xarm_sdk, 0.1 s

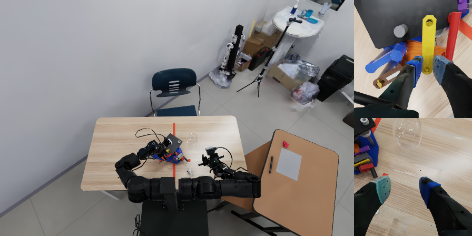R 261 -215 209, 73 24 -64, 32 -95 1, 33. L 305 71 127, 16 -22 -96, -82 -57 0, 13. Camera -172 -30 1359, 53 0 -85, -1 -100 -1
right.set_servo_cartesian([261.2, -214.7, 208.8, 179.0, -50.1, 19.6])
right.set_gripper_position(301)
left.set_servo_cartesian([305.5, 71.1, 127.0, 180.0, -15.8, -55.0])
left.set_gripper_position(121)

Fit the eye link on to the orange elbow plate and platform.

right.set_servo_cartesian([261.3, -214.8, 208.9, 179.0, -50.1, 19.6])
right.set_gripper_position(309)
left.set_servo_cartesian([305.4, 71.2, 124.4, 180.2, -16.2, -54.8])
left.set_gripper_position(0)
